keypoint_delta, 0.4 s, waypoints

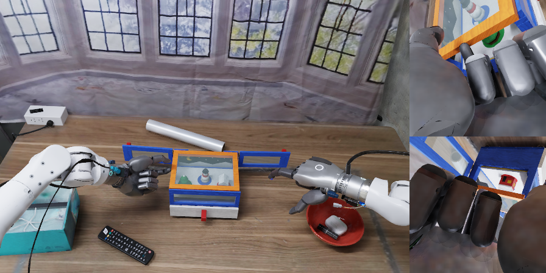R 247 767 585, -34 91 23, 46 37 -80, 92, tips -64 -109 235, -61 -221 234, -17 -140 136, 2 -141 135, 18 -144 125. L -84 767 678, 97 0 24, -1 100 1, 26, tips -59 146 227, -58 181 226, -28 144 137, -6 148 132, 11 151 128. Camera 918, 2 69 72, 100 -3 0

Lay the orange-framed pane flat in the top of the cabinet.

R495498529525509504504498506t501498501i500501500 L474492507500509495503500490i500500500m500500500l500500500
